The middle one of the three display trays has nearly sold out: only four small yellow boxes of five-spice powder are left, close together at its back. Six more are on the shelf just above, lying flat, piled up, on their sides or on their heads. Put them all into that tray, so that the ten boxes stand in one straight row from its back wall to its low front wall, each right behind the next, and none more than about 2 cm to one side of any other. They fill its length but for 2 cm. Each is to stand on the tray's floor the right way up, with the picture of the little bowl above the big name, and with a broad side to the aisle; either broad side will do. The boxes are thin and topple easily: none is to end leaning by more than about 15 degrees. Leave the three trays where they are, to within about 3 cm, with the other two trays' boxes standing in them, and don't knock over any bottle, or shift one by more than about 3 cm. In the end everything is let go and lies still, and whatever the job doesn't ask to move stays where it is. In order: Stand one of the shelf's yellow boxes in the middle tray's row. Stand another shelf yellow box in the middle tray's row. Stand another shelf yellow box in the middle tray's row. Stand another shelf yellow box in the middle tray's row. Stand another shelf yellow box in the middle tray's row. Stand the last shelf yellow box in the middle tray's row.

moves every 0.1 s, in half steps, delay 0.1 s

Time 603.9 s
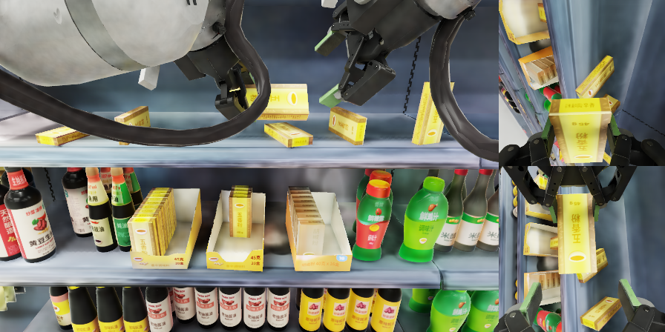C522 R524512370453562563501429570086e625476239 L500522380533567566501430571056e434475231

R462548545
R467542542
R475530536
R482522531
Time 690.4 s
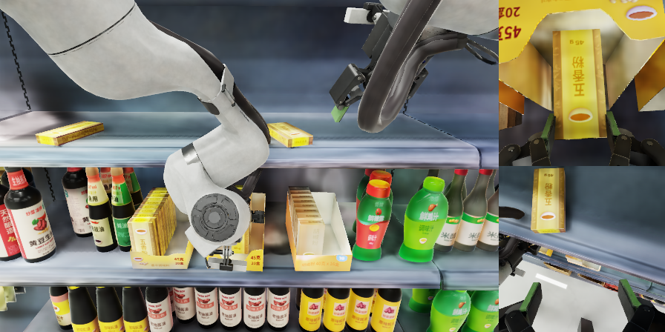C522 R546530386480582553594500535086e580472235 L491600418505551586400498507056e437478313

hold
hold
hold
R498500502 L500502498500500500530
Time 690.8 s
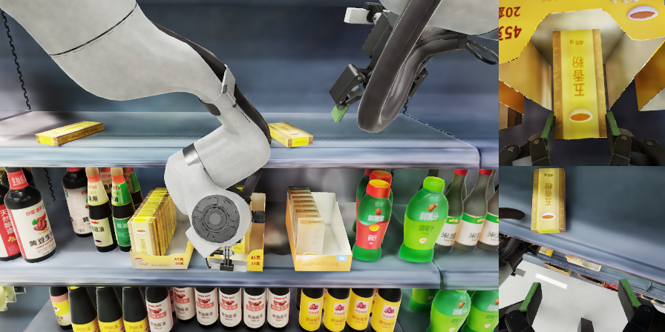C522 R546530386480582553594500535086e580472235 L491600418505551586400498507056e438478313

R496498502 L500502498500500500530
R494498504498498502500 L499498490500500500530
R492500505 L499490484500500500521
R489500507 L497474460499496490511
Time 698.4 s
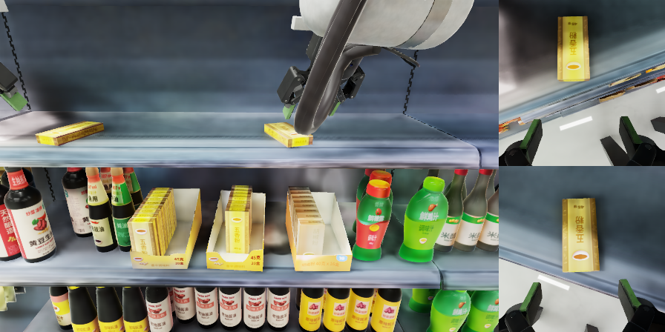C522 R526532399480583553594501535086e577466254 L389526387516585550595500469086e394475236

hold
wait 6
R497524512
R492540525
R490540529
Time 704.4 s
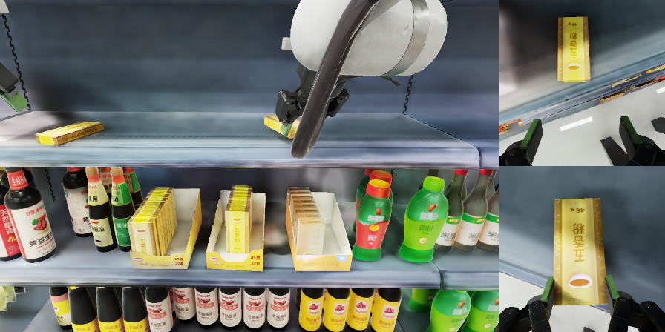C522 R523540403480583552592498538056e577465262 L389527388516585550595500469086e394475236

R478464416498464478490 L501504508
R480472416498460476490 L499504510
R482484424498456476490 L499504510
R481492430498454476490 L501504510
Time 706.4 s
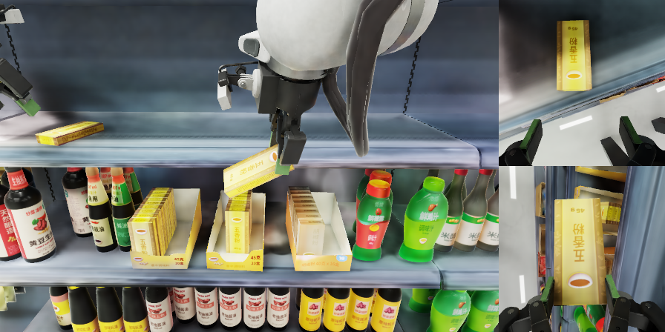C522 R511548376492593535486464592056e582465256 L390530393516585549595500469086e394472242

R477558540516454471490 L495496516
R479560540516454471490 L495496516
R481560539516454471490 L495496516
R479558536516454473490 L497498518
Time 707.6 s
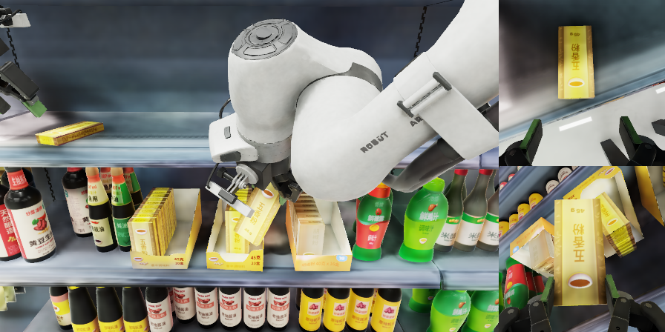C522 R509569386508580560417473548056e579465275 L390531396517585550595500469086e394471246

R434538529520462477490 L497498518500500500500
R430536529522466476490 L497498518
R424532522520470477490 L495498516
R421530516518474481490 L495498516
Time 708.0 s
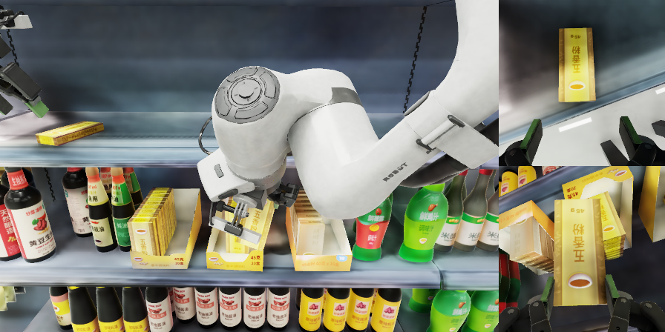C522 R505573389509570570405484528056e579466285 L391532398517585550595499469086e394470247

R423526512515478485490 L495496514
R431524509513482491490 L495496514
R437520507510486495490 L495496512
R443518506508488497490 L495496512
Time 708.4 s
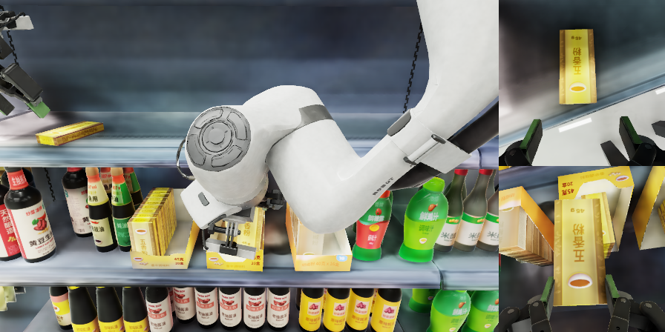C522 R499576390510563577401495517056e578469293 L390532398517585550595499469086e394470248

R447516506506490496490 L495496512500500502500
R450516504506490498490 L495496510
R450516504506488496490 L497496510
R456516505504490498490 L497496510
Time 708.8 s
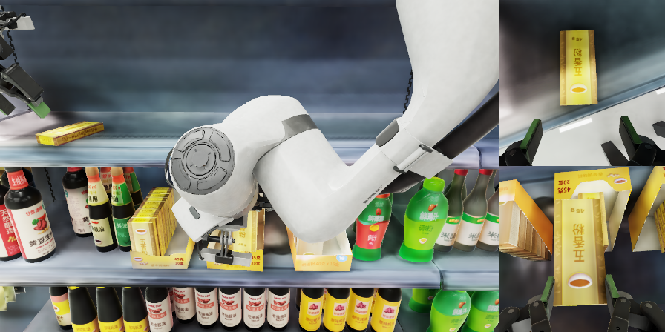C522 R495577390510559580401501512056e576470297 L390532399517585550595500469086e394470249

R461514505502492502490 L497496508
R465512507502494504490 L498498506
R469510508500496506490
R471508508500496506490
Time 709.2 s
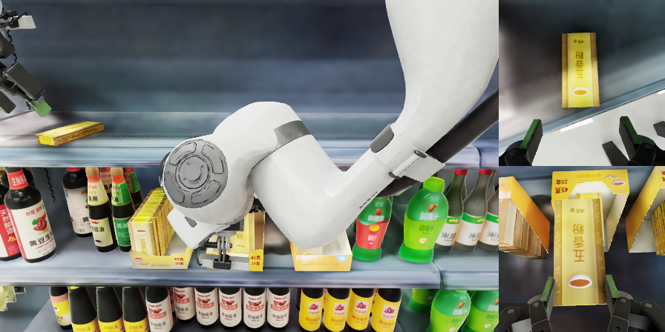C522 R494578389510557581401503510056e576471299 L390532400516585550595500469086e395469250

R471508508500496506490
R475508506500498506490
R482510503
R490506501
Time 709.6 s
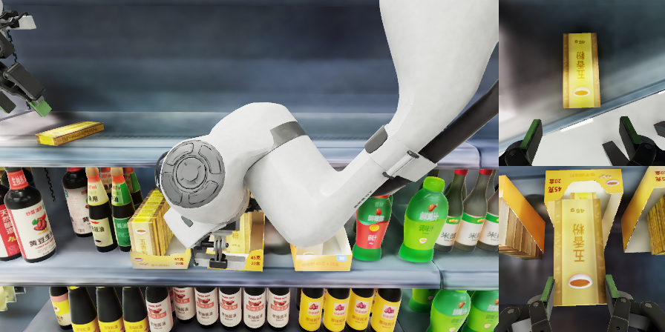C522 R491579390508557582400502508056e575472301 L390532400516585550595500469086e395469250

R496502500
hold
R502496498
R502496498
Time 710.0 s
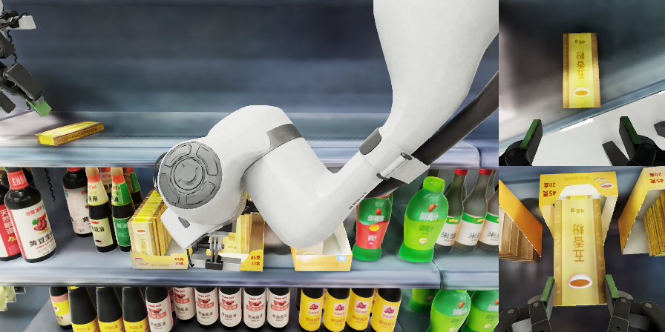C522 R490580391507558581400500509056e575473303 L390532400516585550595500469086e395469250

R504496498
R504496498e497494486
R504496498
R504496498
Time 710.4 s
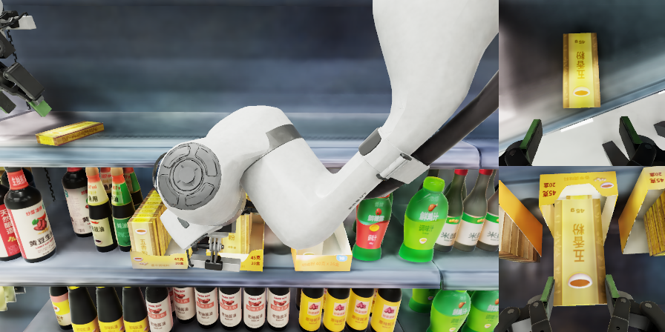C522 R490580391507558581400500509056e575473303 L390532400516585550595500469086e395469250

R502492498
R504492498
R504494498
R502498496
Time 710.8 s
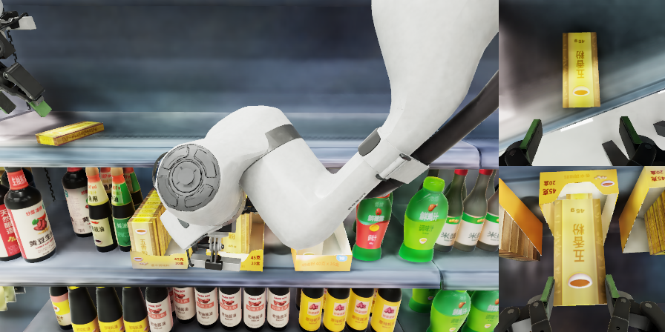C522 R490579391508557582400500509056e574473302 L390532400516585550595500469086e395469250

R502502494
R502506494
R504506494
R504504496
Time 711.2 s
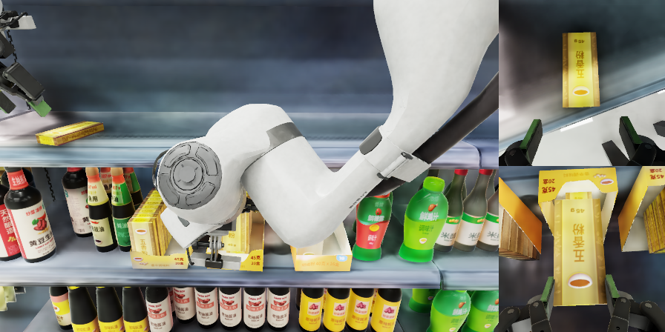C522 R490579391507557582400500509056e574472301 L390532400516585550595500469086e395469250

hold
hold
hold
hold
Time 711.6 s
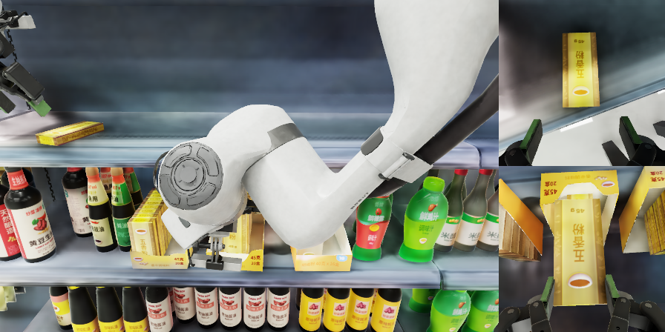C522 R490579390507557582400500509056e574472301 L390532400516585550595500469086e395469250

hold
R500506530 L503516510
R501510560 L506534521
R498514578 L508544527
R491532592 L507552535
R485552595 L505554541
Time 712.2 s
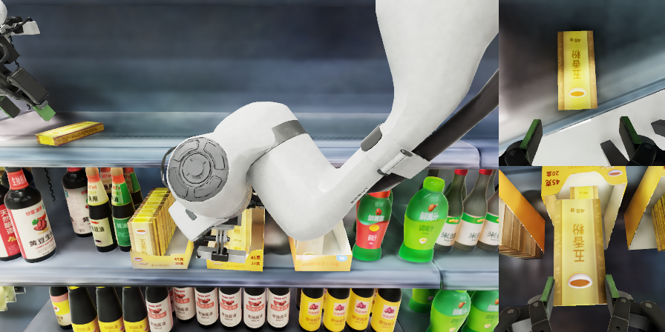C522 R493578396509556582401500511056e575473303 L392535401518585549595498468086e394469252

R482558581496494500490 L501544536
R479574569494494500490 L499540536
R478578556496496500490 L497536534
R476568544 L496530528
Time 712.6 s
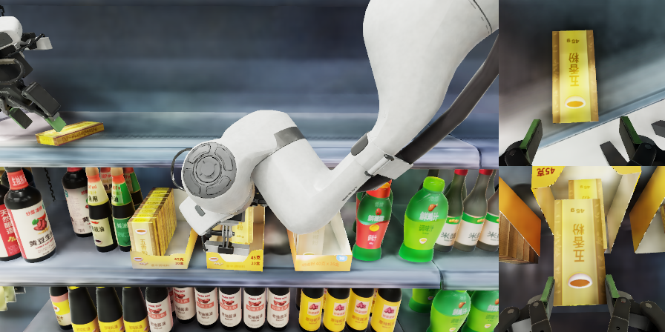C522 R494584406508557582400500510056e575478311 L393541404518586548595498468086e395468257

R477566536 L494526526
R478560530 L494522522
R480554527 L494518520
R482544523 L493514517
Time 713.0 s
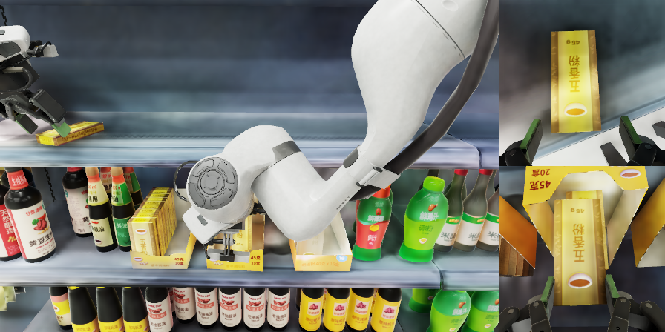C522 R493592409507559581400501508056e574482317 L394544407518586548595498468086e396467260

R484538521 L493512515
R484534521 L493512515
R486532521 L493510515
R486534519 L493510515
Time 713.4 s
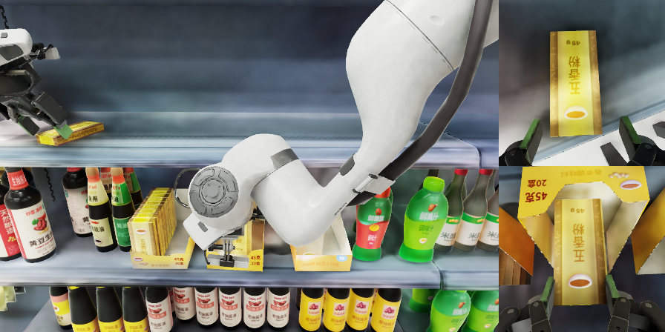C522 R492596410507559580400501508056e573485320 L394545407518586548595498468086e396467261

R488534519 L493510513
R488536519 L491508513
R486530519 L491506511
R487524517 L491506511
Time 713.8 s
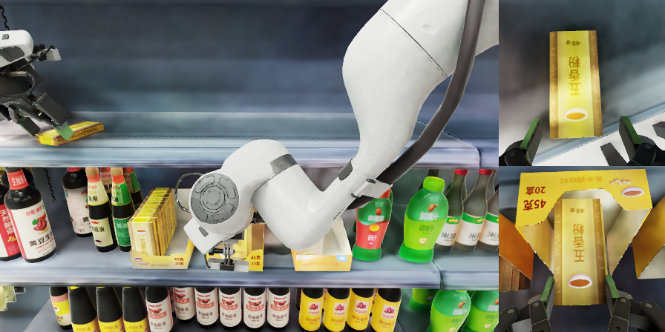C522 R493599411507559580400501508056e573486322 L394546408518586549595498468086e396467261

R487518517 L493506510
R487516515 L496506506502500502460
R489514515 L498504504502500500460
R489514515 L500500500502500500460
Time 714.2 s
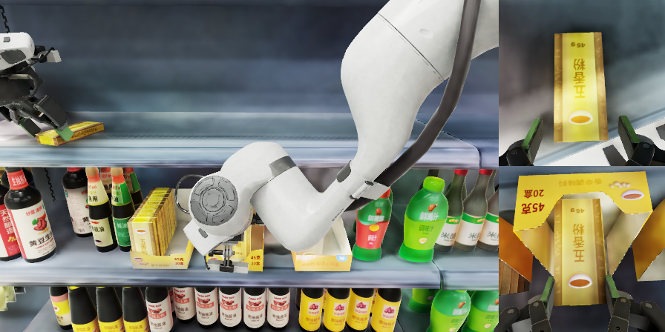C522 R492600411507559580400501508056e572487322 L393546409517585550595500469079e397466262

R489516511 L502498500500500500470
R491514509 L502498498500500500480
R496508506 L502498498500502500486
Re494500498 L502498498500502500487
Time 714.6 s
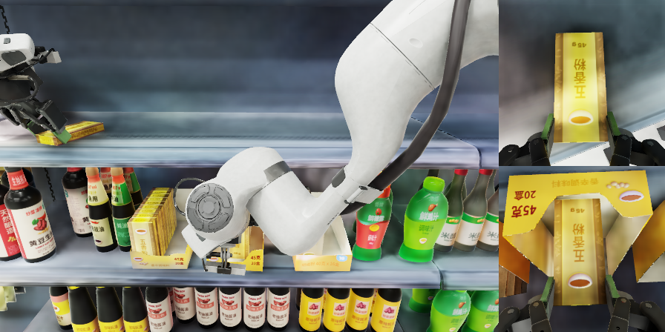C522 R491601413507557582400501509056e571489324 L393547409516585550595500469057e397466263

L502498498500500500487
hold
R502502496
R504502496
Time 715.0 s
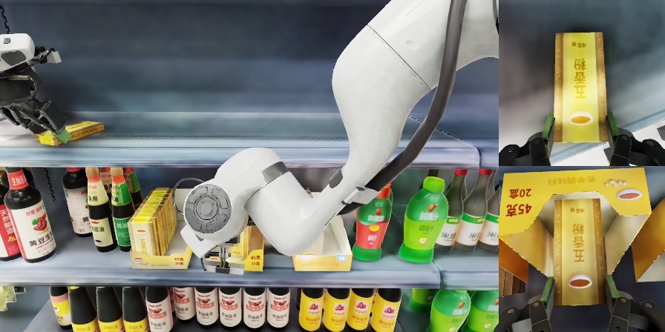C522 R490601413508557582400501509056e571490324 L393547409516585550595500468056e397466263

R504502496
R504502496
R504502496
R504502496
R504502496
R504502496
R504502496
R504502496
R504502496
R504502494
R504502494
R504502494
R504502494
R504502494498500500530 L495476492
R504502494498498500530 L493452485
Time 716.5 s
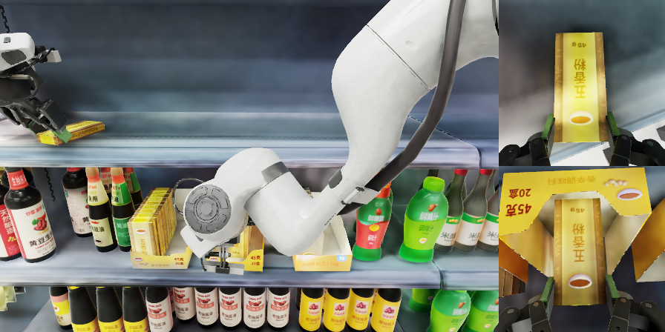C522 R490601413508557582400501509056e570490324 L393546409517585551595500469056e396467262

R503496488498500500529 L493442481501514512490
R501486482498500500521 L493440481504526522490
R497466460501506508512 L499452484508536531490
R497446438503512516500 L503464484507540537490
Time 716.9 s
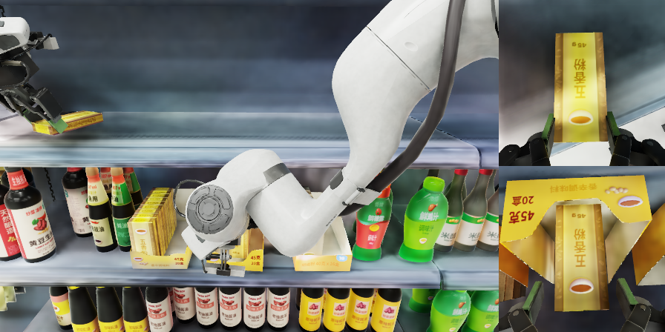C522 R491603412507558581400500509084e570489324 L394539407515584551593506463056e396467258

R496430421504516522500 L509476487507540537490
R501418412506520527500 L513486485505538535490
R506420418508520525500 L513494485504534530490
R522426429508524523500 L520494481505536533490
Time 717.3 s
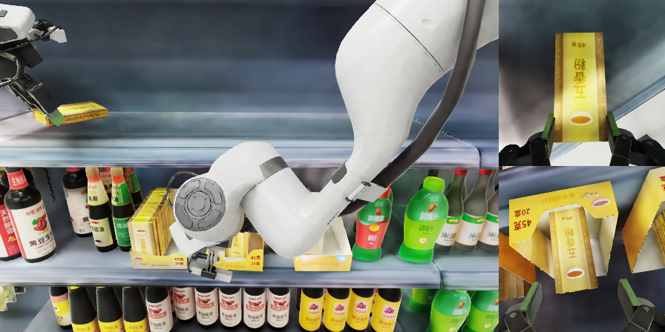C522 R487597402506560580402487517086e571484318 L396534406511584553582522448056e395468254

R533434442509528519500 L526492478505540537490
R545444459507532517500 L538488471507542539490
R554452470507534513500 L545486467509544541490
R564458481505534510500 L553486460509544541490
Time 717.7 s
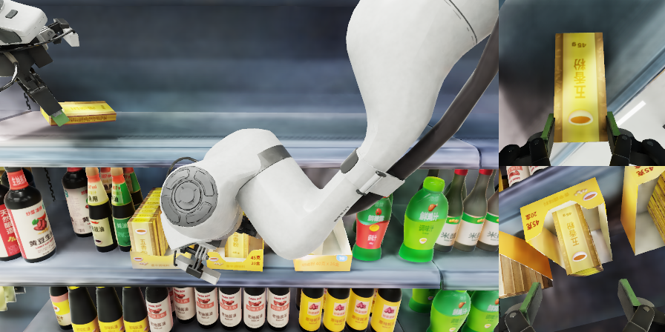C522 R489590394509560579408475529086e571478310 L401532403506584554567537435056e394469250

R569462487504534506500 L556486456509546541490
R575460490502532506500 L562488451507546541490
R579458488500532506500 L566490447507544543490
R583454484500528506500 L571494443507544543490
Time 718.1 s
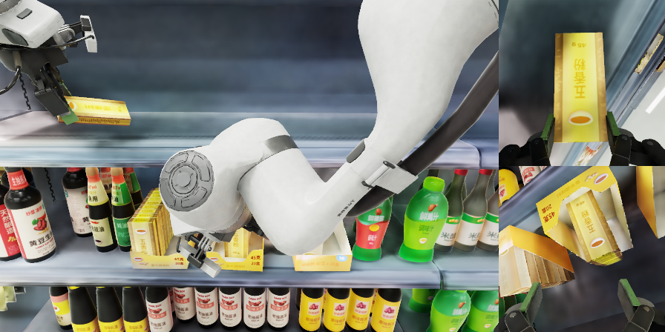C522 R497587393518562576416470545086e573475306 L412529398502581558543552426056e394471244

R584452480498526506500 L571498441507542543490
R566458479500518504500 L550502454503532532490
R564456475500516506500 L548508456504530530490
R568454471497514508500 L551514458503532532490
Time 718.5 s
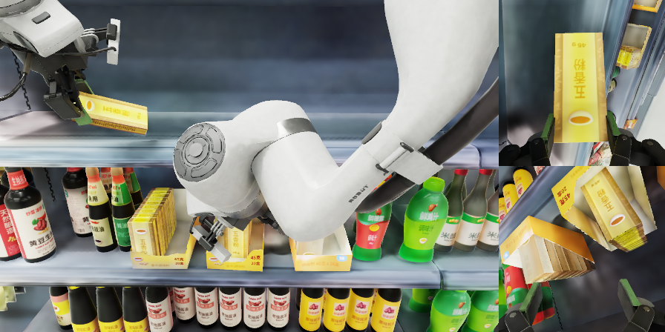C522 R507583392525565571424467557086e576471299 L424527391499579562519561423056e393474237

R560460473498512506500 L545516463502528530490
R566452471498510504500 L555524464503530532490
R569450465496510504500 L561530465503532534490
R563454469496508504500 L554528470504528530490
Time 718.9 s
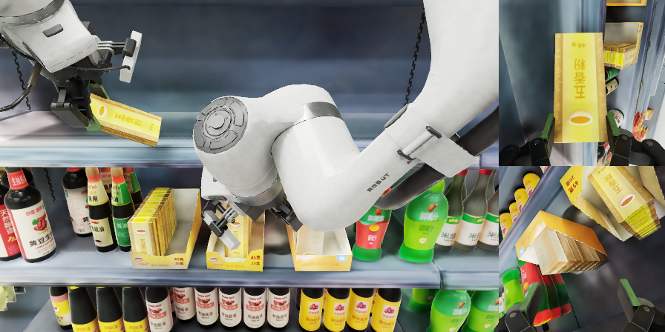C522 R514578389526570567432464564086e578467289 L432529386496576564500565424056e393476233

R567448469498508504500 L562534475504530530490
R571448469498508506500 L570540481506534531490
R564454473498506504500 L563538487504532526490
R568452475500506504500 L569548495504532528490
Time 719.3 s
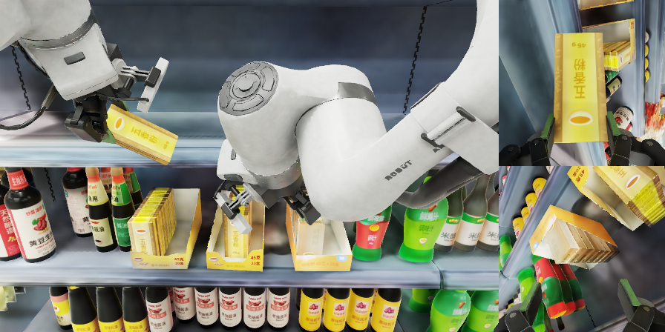C522 R521572386525574563440461570086e579465276 L441533381493574567481565427056e395477232

R568454473500508506500 L572552508504534530490
R558460474498506504500 L567552513504530528490
R558460474500506506500 L569560521502530530490
R556460472499506508500 L570564528503532532490
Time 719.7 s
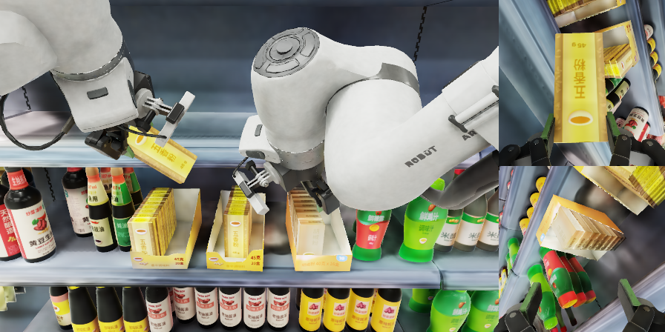C522 R529566384523576560447458574086e581464264 L451539380494570571461564434056e397475234

R550468474498504506500 L560558531502526528490
R552468476497506508500 L562564533502528528490
R554468476499506510500 L565566535503530532490
R546476478500504506500 L555554534504526526490
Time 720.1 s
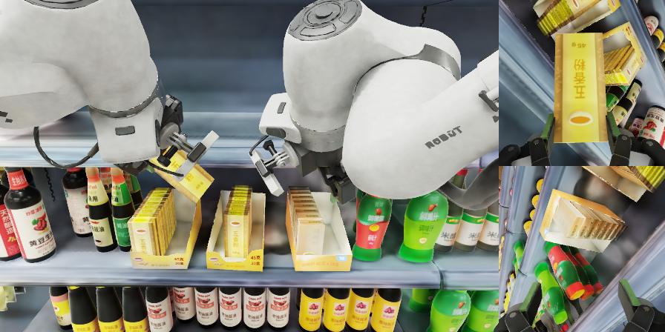C522 R535560383520578559456453577086e584465255 L459547381494567574443559442056e404470241

R548474478499506508500 L563558537504528528490
R548474478499506510500 L569562538503532532490
R538482481500504506500 L556548532500526524490
R540482481499504508500 L560554531500528526490
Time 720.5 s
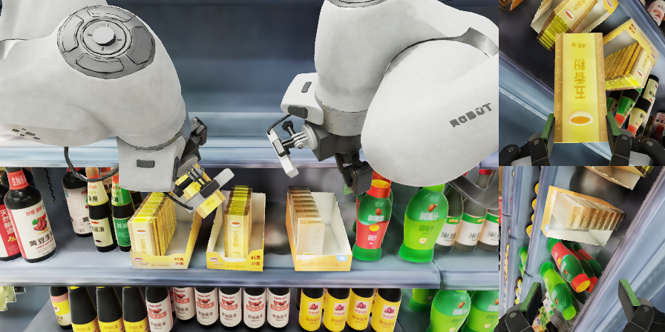C522 R540555382516579559465449579086e587466248 L467554383494562578427551454056e412466248

R540482481501506512500 L562558531502532530490
R543478483501508514500 L566564529505536537490
R547476484503508516500 L570572528503540538490
R545476485505510516500 L566572527503540538490
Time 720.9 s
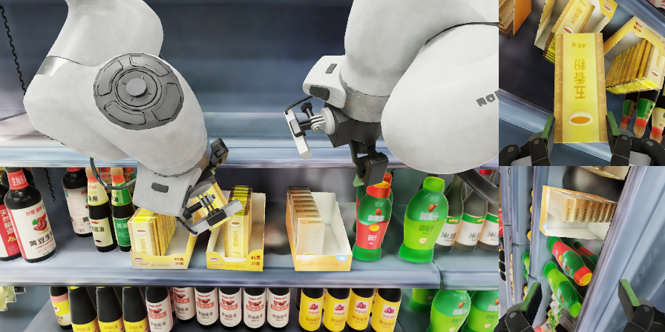C522 R545550382511580559476444580086e591467243 L474560385497559581414540468056e418464256

R541480485505510516500 L560572529505538541490
R529490484503504510500 L544554528504526528490
R527494484501504508500 L540552525502524526490
R523496486501504508500 L538548523502524526490
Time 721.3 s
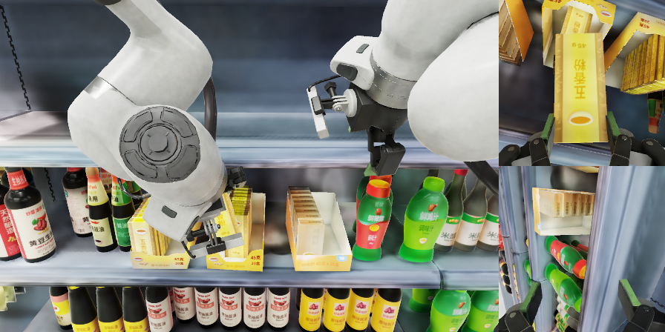C522 R551545382506579561488439579086e594469238 L481568387502556583404524486056e422463266

R523498488501504508500 L536546521502524526490
R517502487 L529538516500518520490
R515504487500502502500 L527536514501516518490
R511506487500502502500 L523534514501516518490
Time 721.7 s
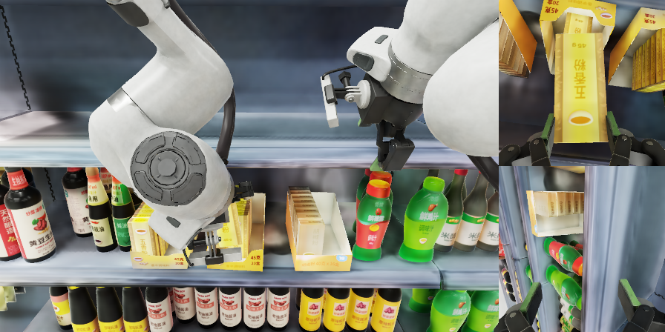C522 R554543382503578563496437578086e596470236 L485573388504554584401515495056e425463271

R511506489500502502500 L523532514503516518490
R511506489500502502500 L523534512501514518490
R511506489500502502500 L523534512501514516490
R511506489500502502500 L523534510501514516490
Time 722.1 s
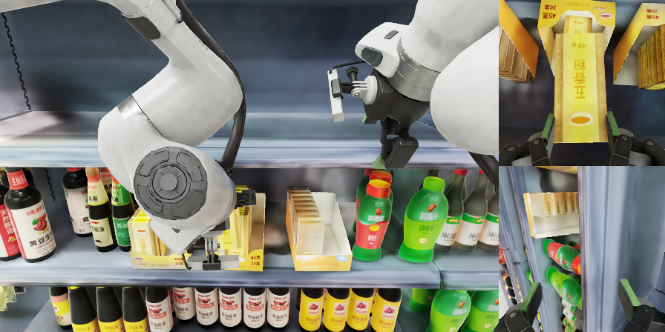C522 R555542382501577564500436577086e597471235 L486575389506553585400509501056e426464274

R509506489 L521530510501514516490
R507510487 L519526508499510512490
R503512486 L515520507499508510490
R501514486498498496500 L513518507497506508490
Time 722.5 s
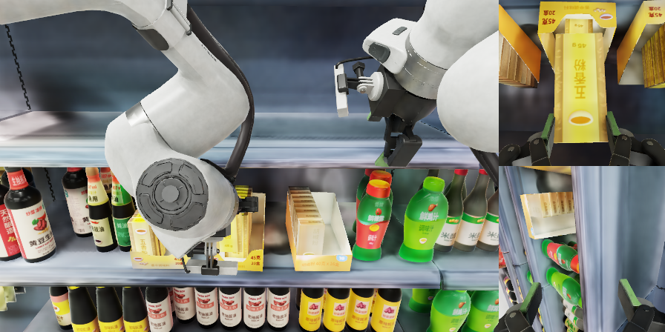C522 R556541382500576565503435576086e597471234 L487577389507552585400505506056e427464277

R501514488498498494500 L511516507497504508490
R501514488496498494500 L511516507497504508490
R501512490498498494500e504502498 L510516507498502506490
R501506492498498494500 L506512504
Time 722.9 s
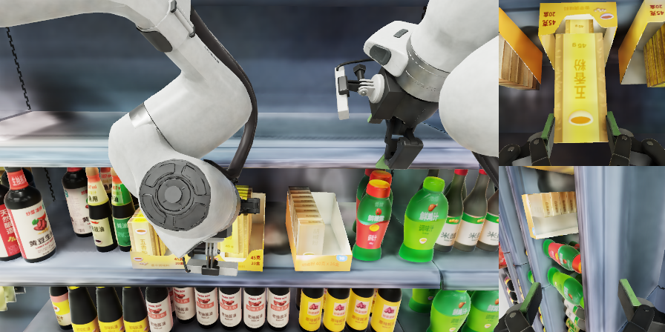C522 R556542382500576565503435576086e597471233 L488578389508553585400502508056e428464278

R502502496 L502508502
R504500498
R506500500
R504500500 L496496498
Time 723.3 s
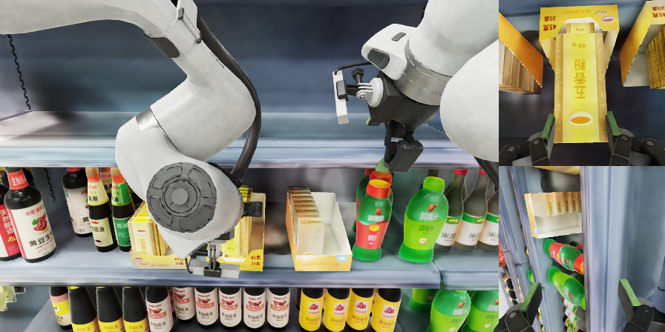C522 R556543381500577564501436577086e598471233 L489580390508553584400501509056e428464280

L496496498
L496496498
L496496498
L496496498
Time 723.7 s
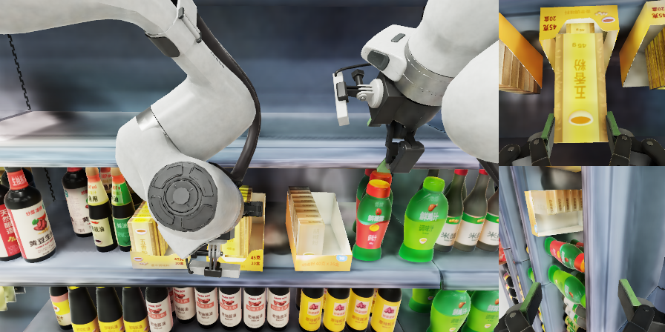C522 R556543381501577564501436577086e598471233 L489580390507554584400501508056e429464280

L498496498
L498496498
L498496498
L496496498
L496496498
L496498498
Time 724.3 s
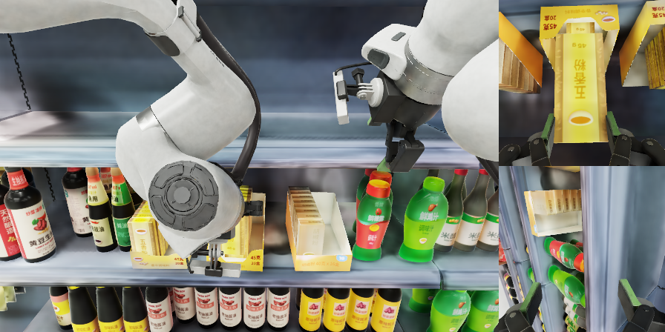C522 R556543381501577564501436577086e598471233 L489579390507553584400501508056e428464280

L496500498
L496502498
L498504498
L498502498
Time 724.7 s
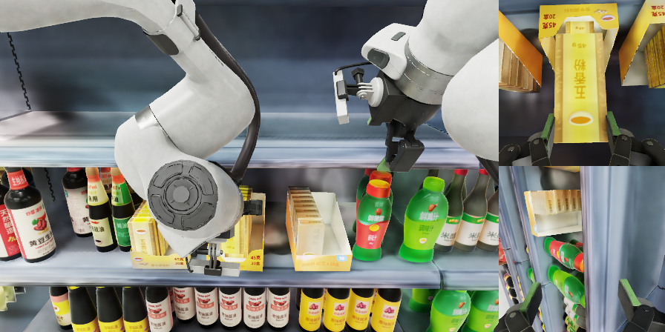C522 R556543381501577564501436577086e598471233 L489579390507553584400501508056e428464280

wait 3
L504502528
L505506559
L510508577
L515532591
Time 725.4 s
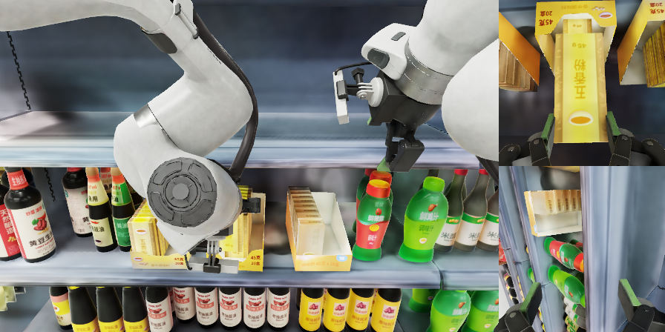C522 R556543381501577564501436577086e598471233 L488578392506553585400501506056e428465281

L518556598
L518560582496506500490
L517578566
L518584552
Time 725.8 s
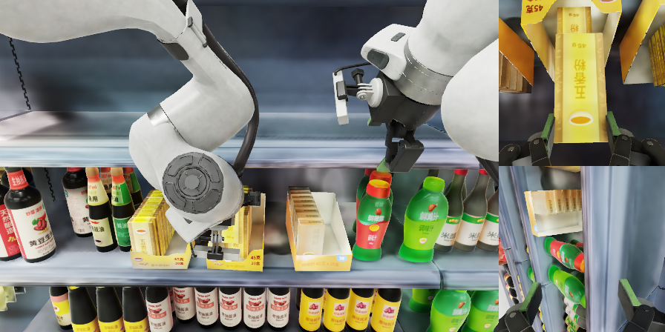C522 R556543381501577564501436577086e598471233 L488581402506553585400500507056e431467290

L517574537
L516570529
L516562525
L516554523
